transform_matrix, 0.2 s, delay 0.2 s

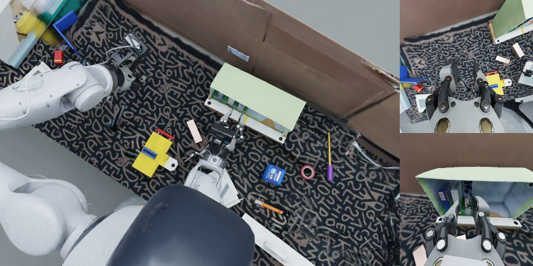R 460 55 127, 99 12 2, 12 -99 0, 28. L 399 347 217, 60 -16 -79, -26 -96 0, 28. Camera 185 14 1272, 14 9 -99, 53 -85 0
right matrix: -0.018 0.119 0.993 0.460 0.001 -0.993 0.119 0.055 1.000 0.003 0.017 0.127; gripper: 0.028
left matrix: 0.757 -0.264 0.597 0.399 -0.210 -0.964 -0.161 0.347 0.619 -0.004 -0.786 0.217; gripper: 0.028

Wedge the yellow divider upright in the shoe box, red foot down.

right matrix: -0.004 0.113 0.994 0.445 -0.002 -0.994 0.113 0.052 1.000 -0.002 0.004 0.123
left matrix: 0.757 -0.263 0.597 0.399 -0.209 -0.965 -0.160 0.347 0.619 -0.003 -0.786 0.217; gripper: 0.029
